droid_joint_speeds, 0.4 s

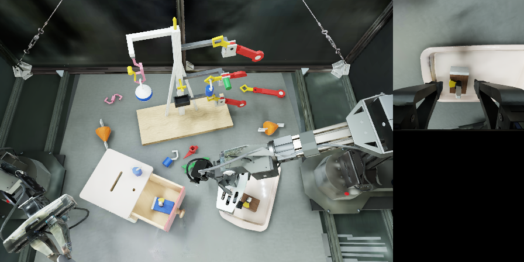R joints 3 8 23 8 71 23, -49 -163 65, -11 -24 -96, 92 -38 -1, 46. L joints -27 -32 80 -153 49 -18, -201 239 208, -74 -68 -1, -68 74 0, 3. Camera -196 -27 821, 42 -2 -91, -2 -100 1

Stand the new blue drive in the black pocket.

[0.04, 0.19, -0.52, -0.03, 0.30, -1.38, 0.26, 0.00, 0.00, 0.00, 0.00, 0.00, 0.00, 1.00]
